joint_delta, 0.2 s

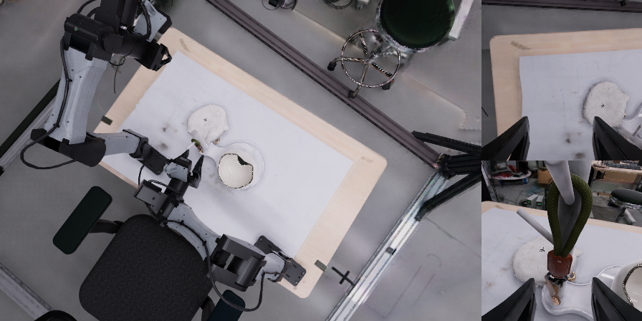R joints 97 118 80 -29 71 60, 104 130 131, 92 25 -30, 29 -95 9, 49. L joints 14 76 94 -84 9 10, 270 351 288, 43 -5 -90, 2 -100 7, 55. Camera 115 -56 1008, 8 7 -99, 62 -79 0

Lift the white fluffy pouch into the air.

R514486508451494524501 L529473438522571499495
